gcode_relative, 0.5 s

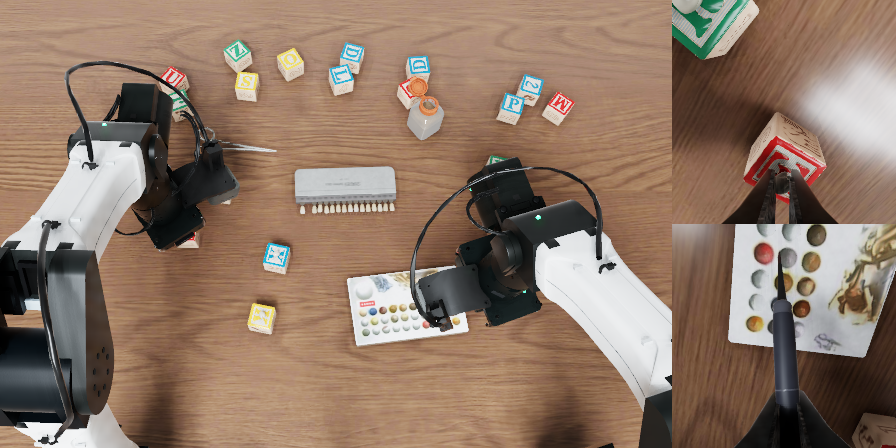R 245 -166 65, 3 7 -100, 94 33 6, 8. L 346 222 48, 4 -9 -100, -84 -54 1, 8. Camera 21 36 910, 35 -2 -93, -1 -100 2

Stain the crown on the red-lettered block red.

T1 G91 G1 X0.0 Y0.0 Z0.0 A0.0 B0.0 C0.0 S0.0
T2 G91 G1 X-23.7 Y-49.7 Z28.4 A-12.2 B-7.0 C-2.5 S0.0
